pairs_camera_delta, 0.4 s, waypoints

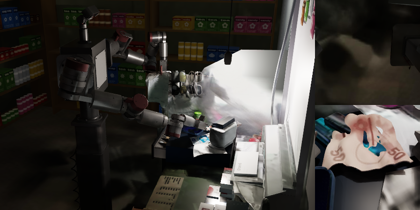R 300 134 2008, 58 21 79, 76 21 -62, 82. L 44 -106 2346, 2 95 32, -11 32 -94, 82. Camera 832, 0 -94 -34

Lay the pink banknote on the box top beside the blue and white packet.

R: position x=-1 y=-1 z=+2 rotation rx=+0.5 ry=+0.2 rz=+0.3 grip=-12 | L: position x=+0 y=+0 z=+0
